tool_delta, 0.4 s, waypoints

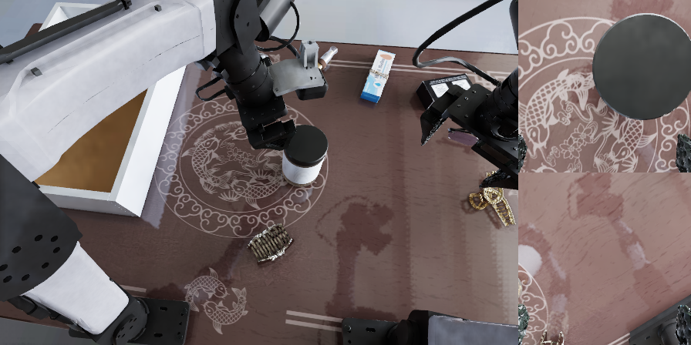R 267 380 187, 0 100 -4, 65 -3 -76, 93. L 9 414 279, 31 95 3, 24 -5 -97, 94. Camera 571, -4 91 41, 100 4 0

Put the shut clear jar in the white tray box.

R495504490502502497501 L537534512503471487499
